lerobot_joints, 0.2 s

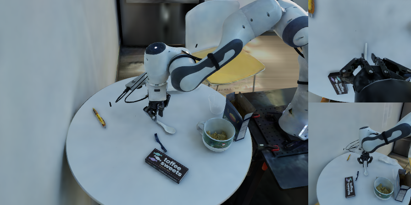R joints -3 29 0 -94 0 121 -129, 672 -31 34, -2 0 -100, -82 -57 2, 34. Camera 847 787 922, -14 -71 -69, -98 18 1
{"j1.pos": -2.7, "j2.pos": 28.7, "j3.pos": 0.2, "j4.pos": -93.8, "j5.pos": -0.1, "j6.pos": 120.6, "j7.pos": -128.9, "grip.pos": 39}

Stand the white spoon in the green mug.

{"j1.pos": -2.7, "j2.pos": 29.8, "j3.pos": 0.2, "j4.pos": -94.6, "j5.pos": -0.1, "j6.pos": 123.6, "j7.pos": -128.6, "grip.pos": 39}
